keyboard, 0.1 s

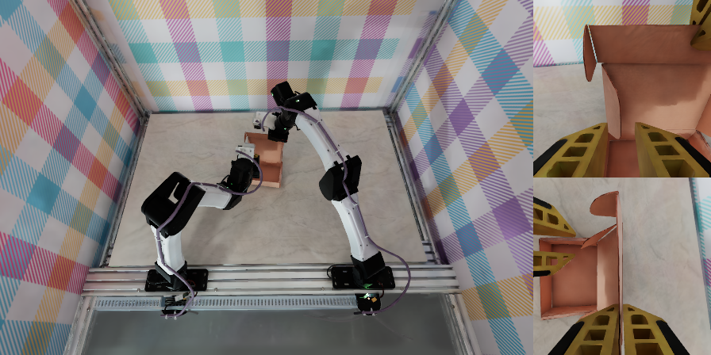R 9 794 640, -38 89 24, 13 -20 97, 1. L -73 854 592, 16 32 93, 99 -1 -16, 24. Camera 963, -1 86 50, 100 1 0

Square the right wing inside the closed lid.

R> x1 L> r1 x1
